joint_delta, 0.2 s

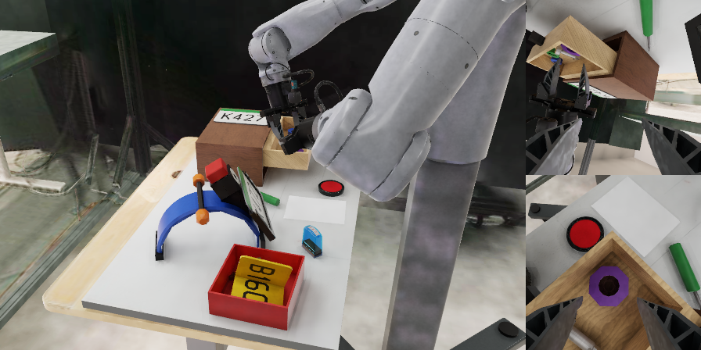R joints -43 -41 13 -60 -9 -43 69, 334 -300 120, -30 27 -92, 67 74 0, 49. L joints 59 -59 6 -104 122 6 -36, 309 -130 213, 60 -67 -43, 64 73 -25, 55. Camera 131 865 680, 20 -85 -49, -97 -23 0

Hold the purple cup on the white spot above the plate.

R482485493515479501471501 L500500500500500500500501
